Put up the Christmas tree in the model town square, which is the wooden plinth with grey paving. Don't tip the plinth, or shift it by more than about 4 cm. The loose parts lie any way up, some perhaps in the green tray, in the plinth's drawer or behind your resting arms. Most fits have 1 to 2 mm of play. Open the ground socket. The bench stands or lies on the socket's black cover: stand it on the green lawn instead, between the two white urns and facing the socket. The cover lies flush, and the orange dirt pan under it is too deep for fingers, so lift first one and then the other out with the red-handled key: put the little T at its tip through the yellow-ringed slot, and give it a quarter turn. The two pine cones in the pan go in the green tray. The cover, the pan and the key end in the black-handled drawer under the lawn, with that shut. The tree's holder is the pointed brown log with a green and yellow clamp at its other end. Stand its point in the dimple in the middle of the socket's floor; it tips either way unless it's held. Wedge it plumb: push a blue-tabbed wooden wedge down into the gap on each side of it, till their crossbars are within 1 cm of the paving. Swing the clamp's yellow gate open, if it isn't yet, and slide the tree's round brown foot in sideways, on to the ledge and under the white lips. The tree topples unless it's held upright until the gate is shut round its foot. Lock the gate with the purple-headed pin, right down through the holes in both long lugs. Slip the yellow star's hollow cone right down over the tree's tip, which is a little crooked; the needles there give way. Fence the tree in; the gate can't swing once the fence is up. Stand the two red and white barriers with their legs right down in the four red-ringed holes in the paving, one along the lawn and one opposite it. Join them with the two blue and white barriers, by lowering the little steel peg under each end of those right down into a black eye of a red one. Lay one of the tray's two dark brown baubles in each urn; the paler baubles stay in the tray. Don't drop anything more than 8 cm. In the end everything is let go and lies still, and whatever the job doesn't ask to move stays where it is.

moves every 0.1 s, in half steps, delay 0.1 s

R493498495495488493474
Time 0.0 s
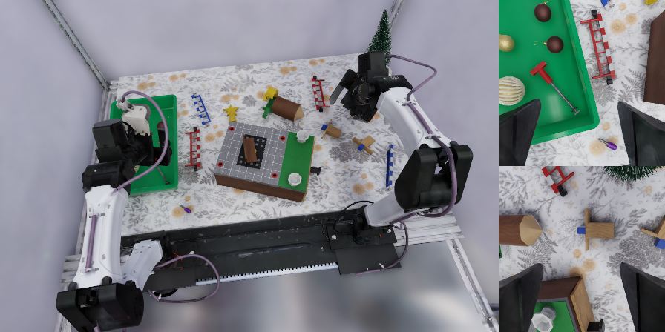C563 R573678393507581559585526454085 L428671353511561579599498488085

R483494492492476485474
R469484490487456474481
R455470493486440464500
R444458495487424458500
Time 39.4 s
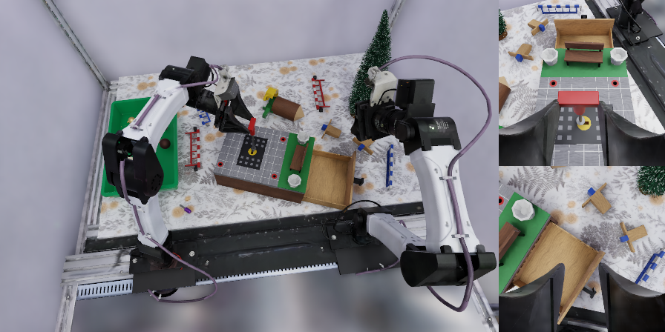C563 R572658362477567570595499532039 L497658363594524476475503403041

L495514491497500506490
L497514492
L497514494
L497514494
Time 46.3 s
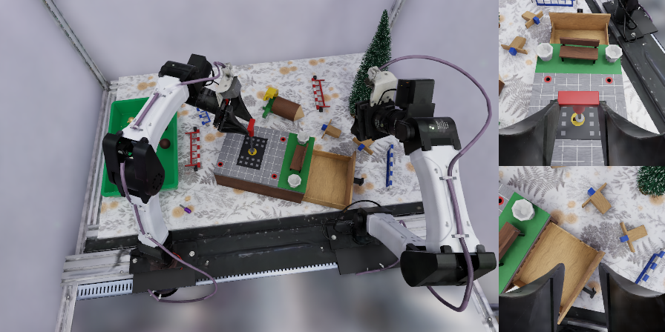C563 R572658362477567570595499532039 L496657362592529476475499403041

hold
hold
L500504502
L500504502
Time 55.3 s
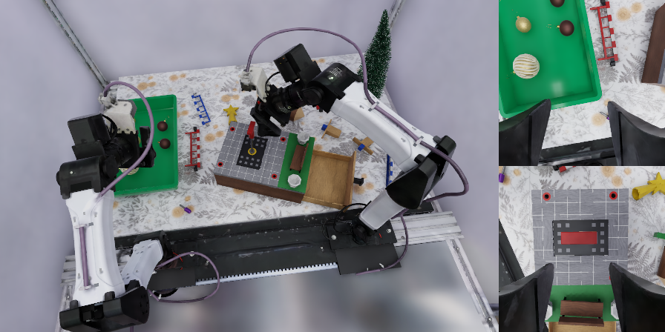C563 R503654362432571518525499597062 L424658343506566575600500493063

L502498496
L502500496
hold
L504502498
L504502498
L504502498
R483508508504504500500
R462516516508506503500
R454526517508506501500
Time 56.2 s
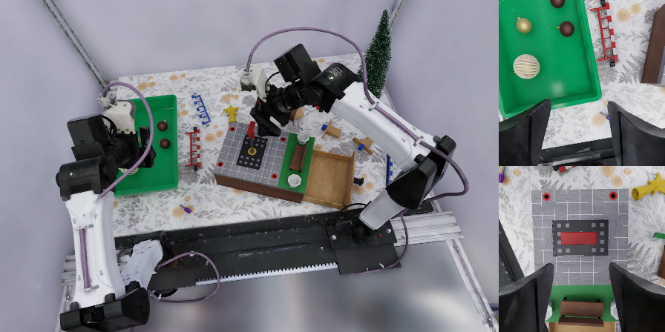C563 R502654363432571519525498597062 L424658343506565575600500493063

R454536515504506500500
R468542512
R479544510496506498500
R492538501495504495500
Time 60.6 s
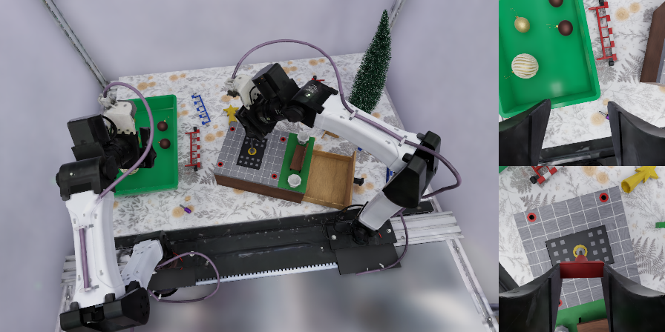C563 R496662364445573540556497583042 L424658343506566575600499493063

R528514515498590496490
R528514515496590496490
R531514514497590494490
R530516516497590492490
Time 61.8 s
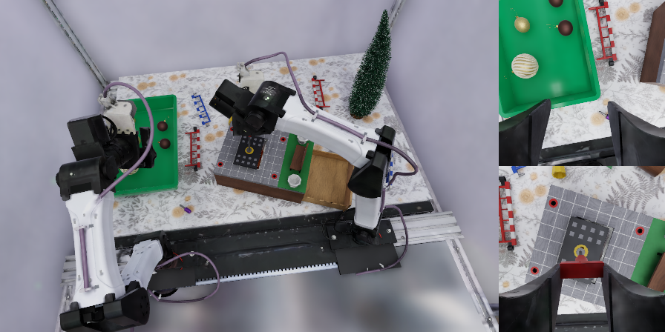C563 R496660364495574567600502505042 L424658343506566575600499492063

R519504508504510486490
R517504508504508484490
R515486510504506484490
R515468512504506484490
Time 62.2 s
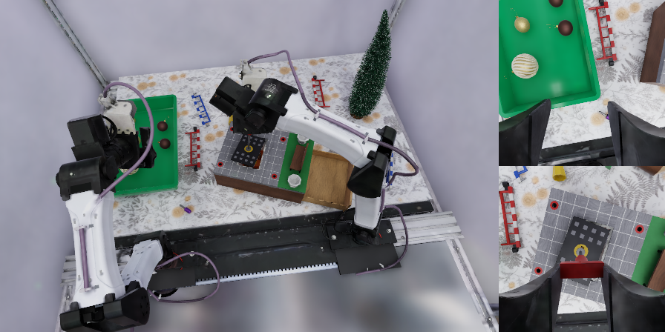C563 R496657365495574568600505503042 L424658343506566575600499492063

R519476510504506482490
R526496505503506478490
R534522502499506474490
R532528502497504473490
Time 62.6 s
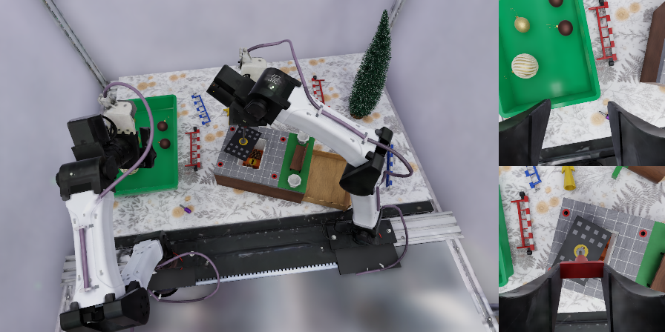C563 R495651365493572569600507503042 L424658343506566575600499492063

R526526505501504476490
R523522507501504478490
R521520507500504480490
R516514504500502486490
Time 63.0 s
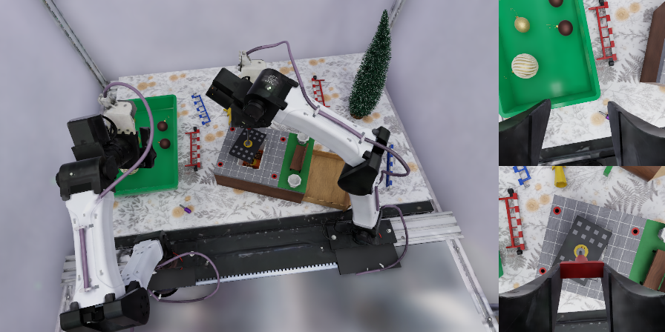C563 R496653366499573568600500502042 L424658343506566575600499492063

R512504501501502492490
R508496501
R504494500
R500494500
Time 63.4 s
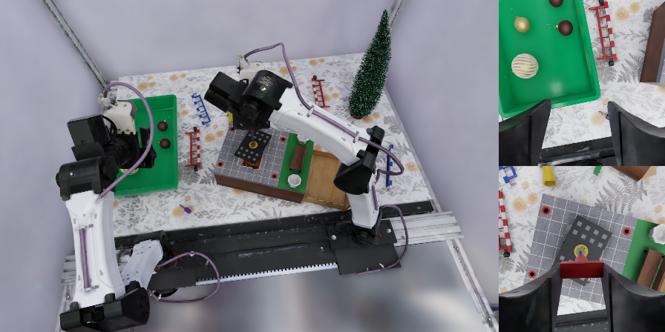C563 R498654366503573568600496501042 L424658343506566575600499492063

R500494500
R500494500
R500496500
R498496500
R498496500
R498496500
R498496500
hold
R498496500
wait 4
R518488486500498500490
R537478474498496496490
R565460457498494496490
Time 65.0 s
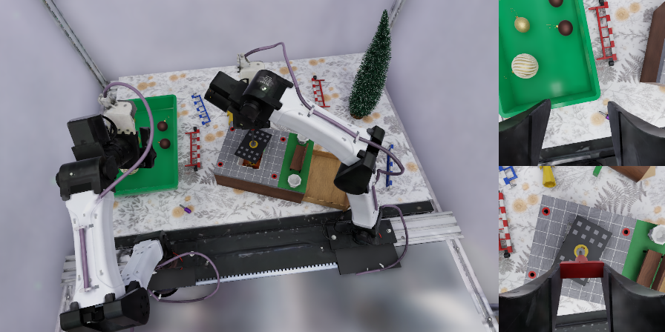C563 R499653366502573569600497501042 L424658343506566575600499492063

R589446444497492494490
R606446436495490491490
R610450435495488489490
R612468439491486487490
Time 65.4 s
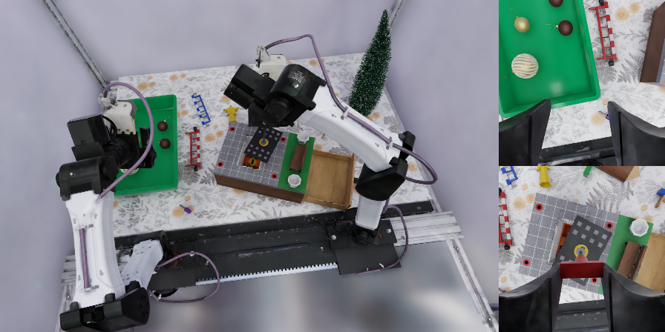C563 R511641358497571571600501502042 L424658343506566575600499492063

R612480441492484485490
R609496446492480485490
R610504455491480487490
R603520460493474491490
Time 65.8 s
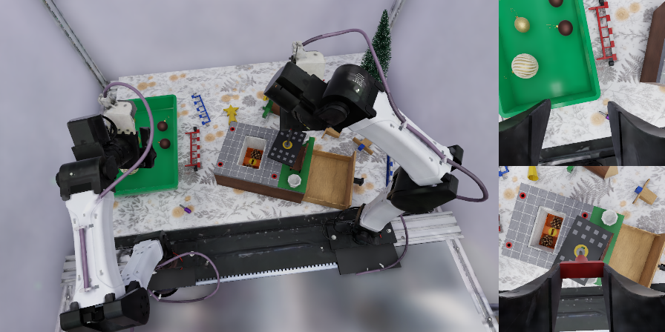C563 R528634350493570571600501510042 L424658343506566575600499492063

R596530469495472493490
R581556481496472496490
R561572491500474498490
R538594504498478498490
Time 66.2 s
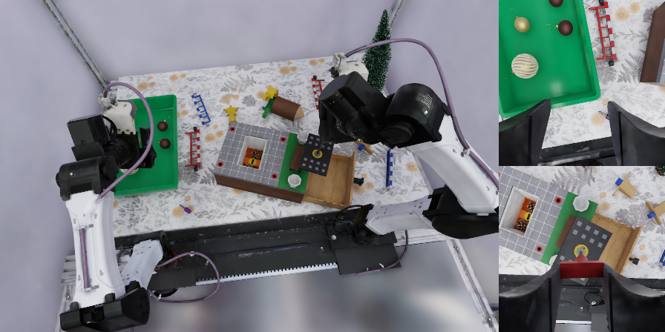C563 R548638344488570571599500516042 L424658343506566575600499492063

R521604511496480496490
R504592517496484496490
R496576518496486498490
R488550515496488498490
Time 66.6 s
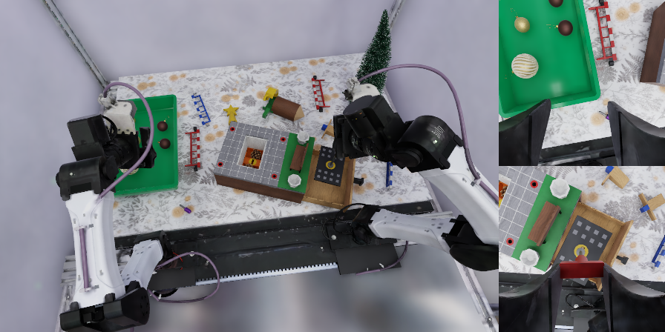C563 R556652343488571569598497520042 L424658343506566575600499492063

R487532511494492497490
R483522508494492497490
R483520508494494497490
R483520508494494497490
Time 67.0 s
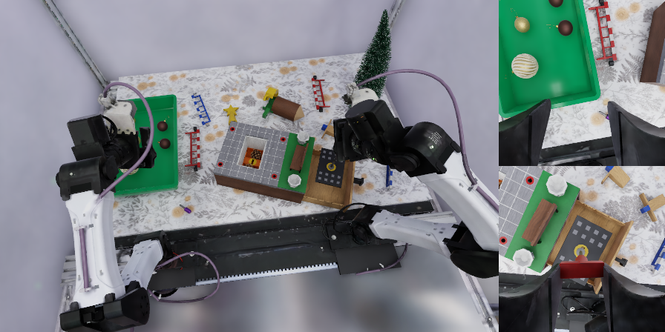C563 R556653344487571570598497521042 L424658343506566575600499492063

R483522508494494499490
R483520510494494499490
R483520508494494499490
R485520508494496497490
R487514505
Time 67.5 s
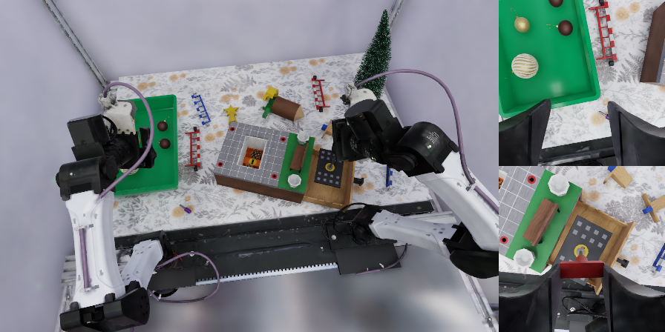C563 R555655344486571568597497523042 L424658343506566575600499492063

R494508503
hold
hold
hold
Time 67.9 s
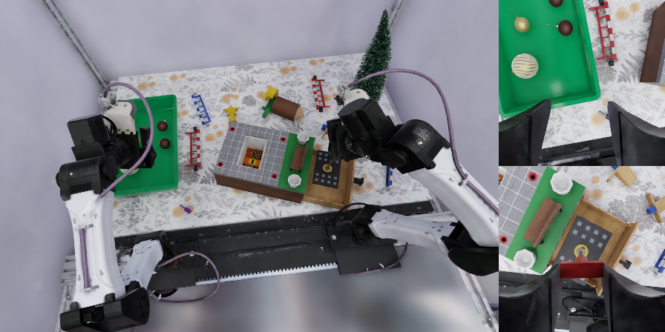C563 R554656345486573567597497524042 L424658343506566575600499492063

hold
hold
hold
hold
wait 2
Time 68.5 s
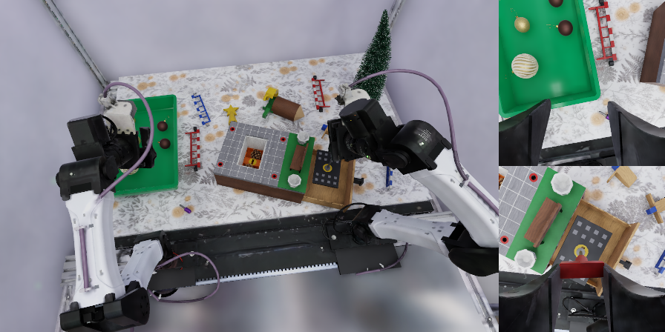C563 R554656345486572567597497524042 L424658343506566575600499492063

hold
R495512505502500502490
R491522511505502507490
R491534511505502507490
R491536511505502507490
R489532511505500507490
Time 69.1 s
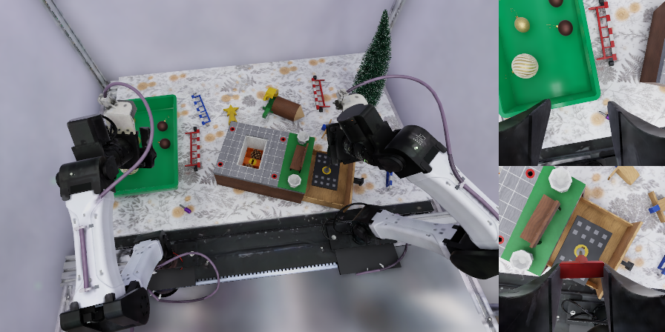C563 R554661345486572567597497524042 L424658343506566575600499492063

R489534509505500507490
R489534509505500507490
R489536509505500507490
R489534509505500507490
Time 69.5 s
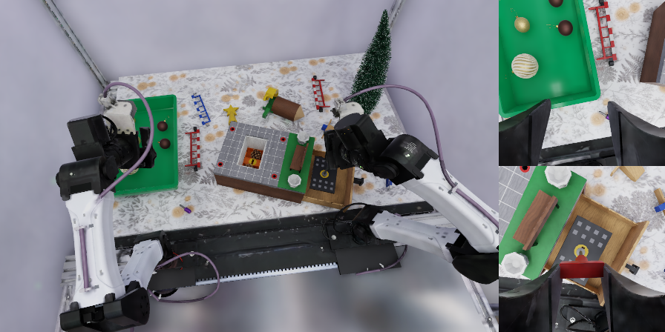C563 R554668345485572568597497524042 L424658343506566575600499492063

R489534509505502505490
R491534509504502504490
R493534509
R493526509504502504490
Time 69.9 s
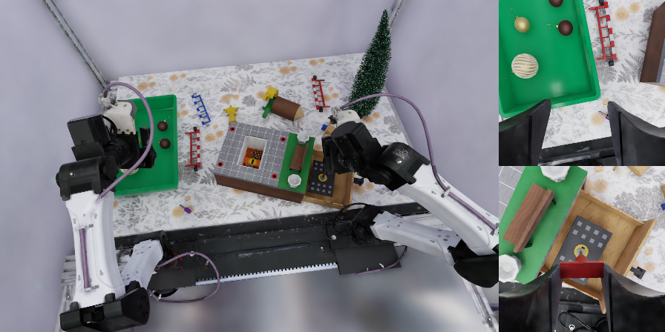C563 R554675345486572567597497524042 L424658343506566575600499492063

R493518509504502504490
R491512509505502505490
R491512507505502505490
R495516505
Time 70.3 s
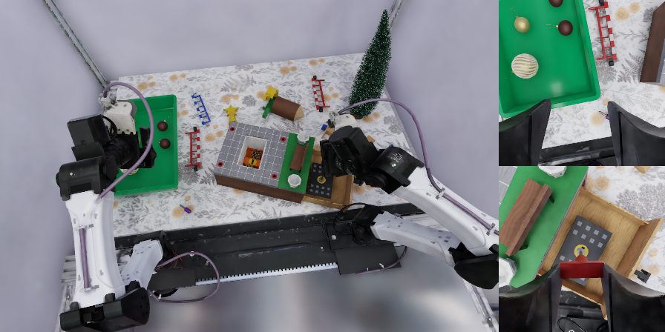C563 R554679345486572568597497524042 L424658343506566575600499492063

R495514505504502504490
R498510502502502502490
R502508500500502500490
hold
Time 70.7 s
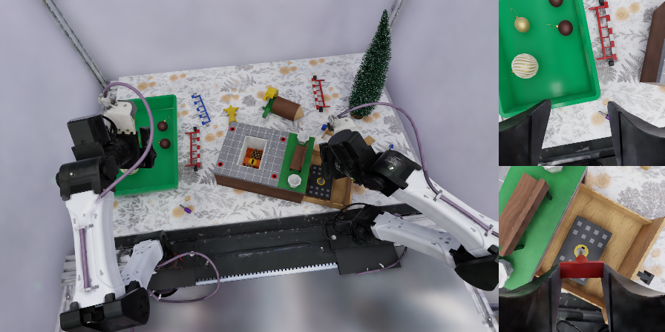C563 R554681345485572568597497524042 L424658343506566575600499492063

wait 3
R490500503500472500490
R479498504502444500490
R477496503504422500490
R476494501506410501490
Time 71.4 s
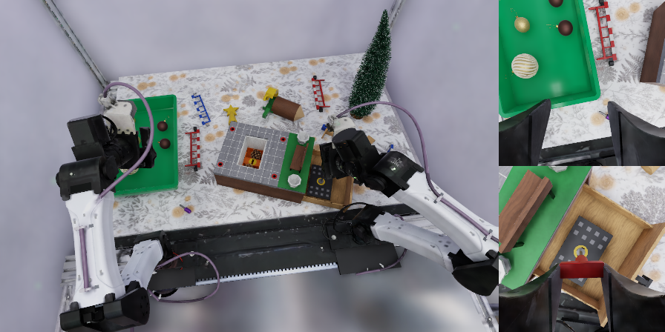C563 R555681346477572565594498535042 L424658343506566575600499492063

R477500491502404498490
R478508481498402496490
R478508479498400498490
R477506477498400500490
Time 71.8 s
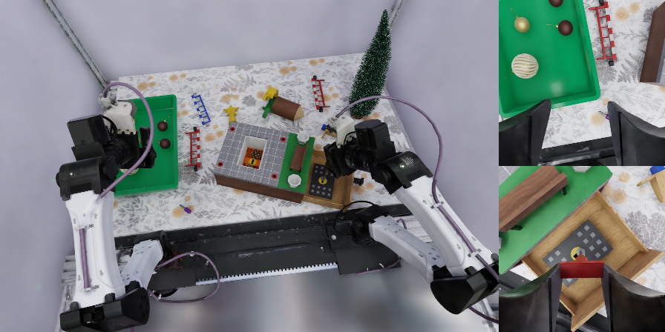C563 R556681347458572555576495565042 L424658343506566575600499492063

R479504473496402502490
R481504472496404500490
R483502472494412501490
R483500474494422503490
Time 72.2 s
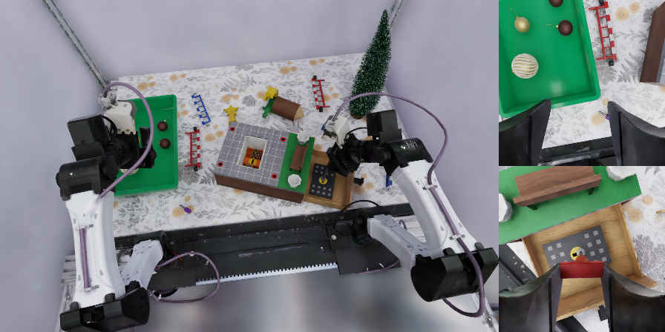C563 R555681348441573534546496588042 L424658343506566575600499492063

R488500482487444509490
R491498491480462512490
R496500502474478513490
R497500508472486513490
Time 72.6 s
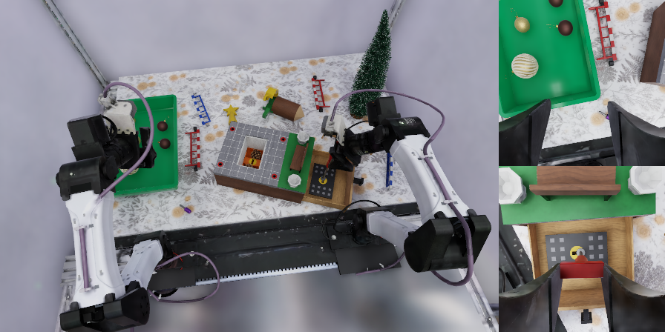C563 R555681349435574518529502596042 L424658343506566575600499492063

R497500506481490510490
R496502502489492507490
R495500495495492505490
R495500495495494505490
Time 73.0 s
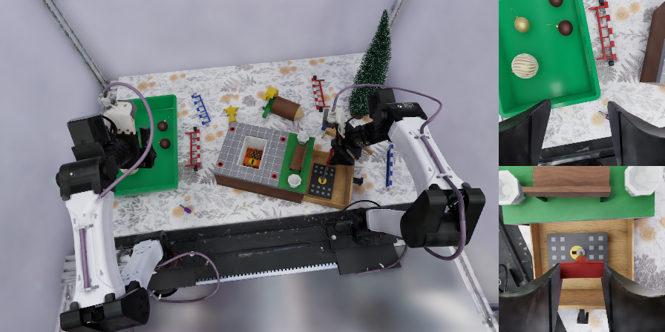C563 R555681351433573512527509596042 L424658343506566575600499492063

R495500495495494505490
R495500495495494505490
R495500495495494505490
R495500495495494505490
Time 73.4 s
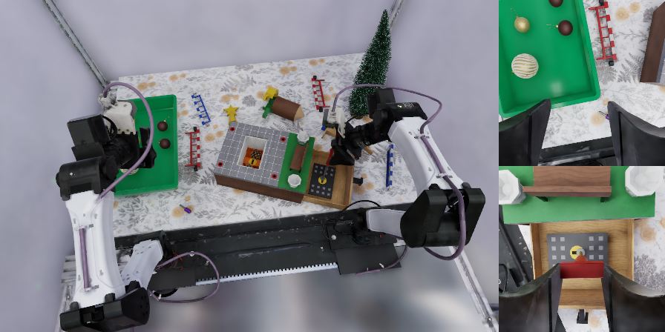C563 R555681351433573512527509596042 L424658343506566575600499492063

R495500495496496504490
R495500493
R497500494
R497500494
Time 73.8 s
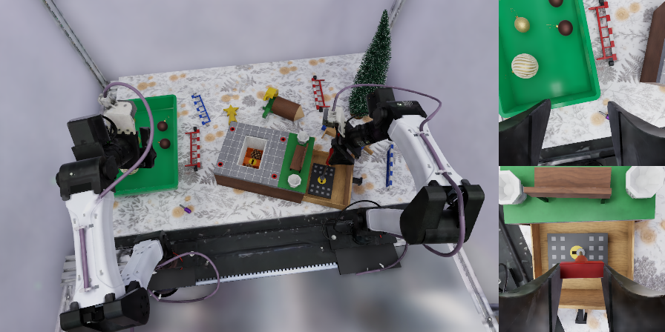C563 R555681352432573511526510596042 L424658343506566575600499492063

R497500494
R497500494
R497500494
R498498496500500502490
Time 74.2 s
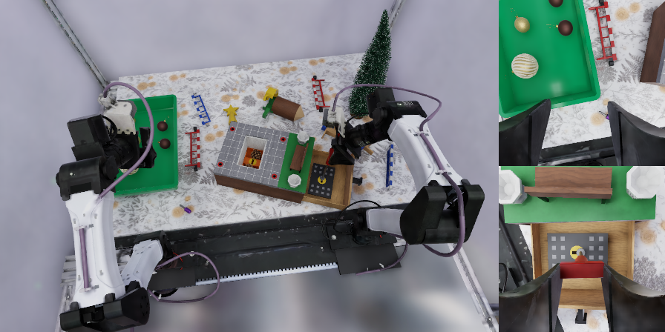C563 R555681352432573510525509596042 L424658343506566575600499492063

R500494496504500500490
R501492494506500501490
R499490490508500501490
R499488488510500501490
R500486486512500501490
R498486484512500501490
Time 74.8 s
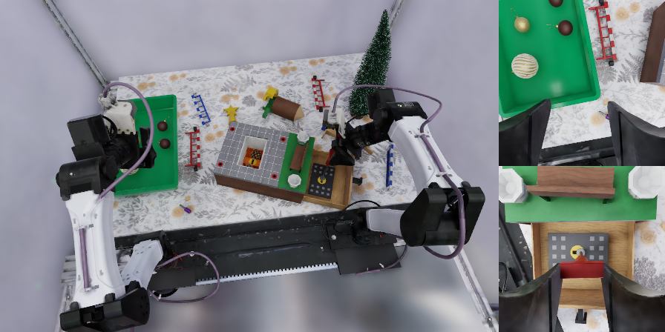C563 R555681351432572512524507597042 L424658343506566575600499492063

R494488479510498501490
R493492475510498501490
R493492473510498501490
R493494473510498501490
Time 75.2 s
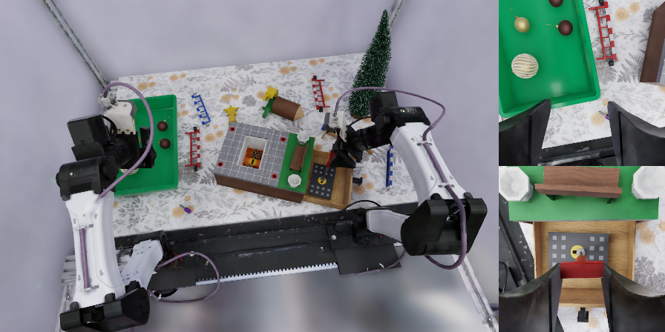C563 R555681348432572514524504597042 L424658343506566575600499492063

R493492473510498501490
R493494473510498501490
R493494473510498501490
R493494471512496501490
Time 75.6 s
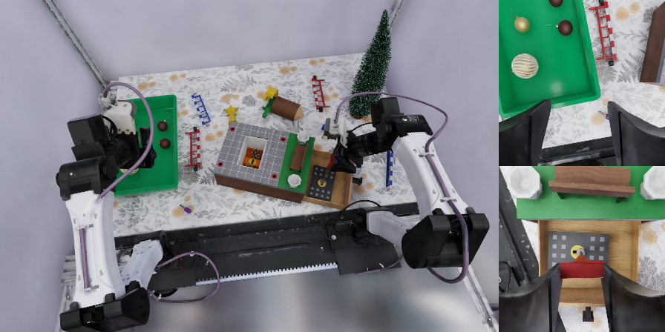C563 R555680345432571516523500597042 L424658343506566575600499492063

R493494471512496501490
R493496471512496501490
R493496471512496501490
R493496471512498501490
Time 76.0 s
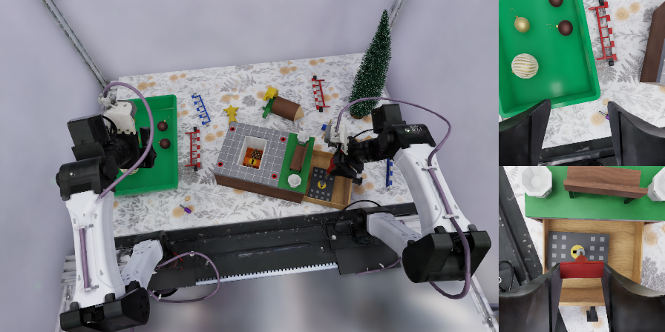C563 R554680341431570519521495598042 L424658343506566575600499492063

R495496471512498501490
R494498479510498503490
R495498487
R497500494
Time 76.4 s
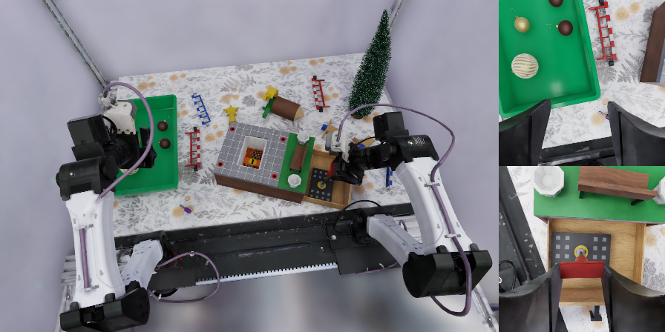C563 R554680338431569522520489597042 L424658343506566575600499492063

R496500496
R496500496
R496500496
R496498496
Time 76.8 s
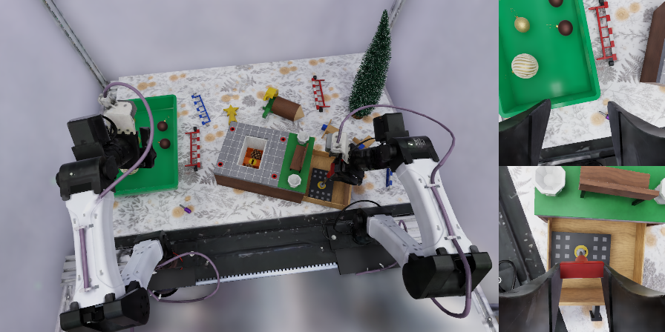C563 R554680338431569521519489598042 L424658343506566575600499492063

R496496498
R496496498
R496496500
R496498500
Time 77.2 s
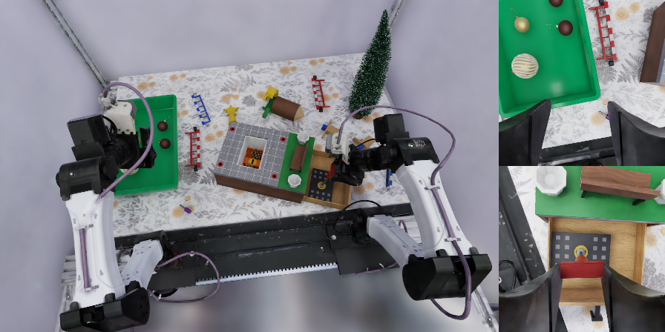C563 R554680338431569522519489597042 L424658343506566575600499492063

R496498500
R496498500
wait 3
R500498496504500500490
R503496490510502501490
R504494484516502500490
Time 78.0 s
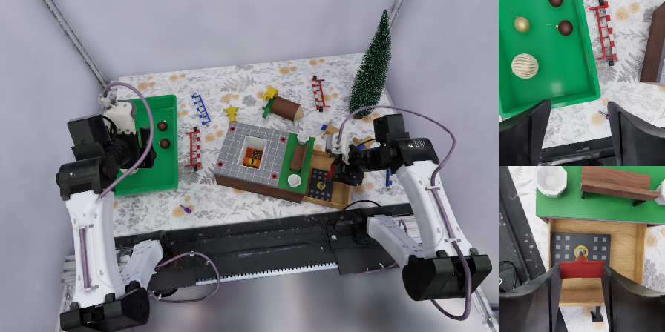C563 R554680337431568523520488597042 L424658343506566575600499492063

R504494482518502500490
R506496483516502500490
R506500485516502500490
R506506485514502500490
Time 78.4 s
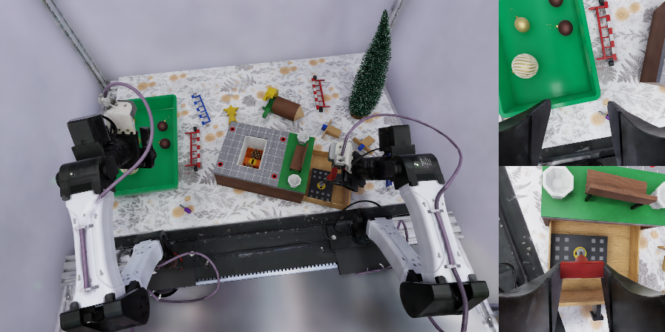C563 R554678334429564530520477595042 L424658343506566575600499492063

R508508483516502498490
R508506483518500498490
R506506483520500498490
R506510483521500496490
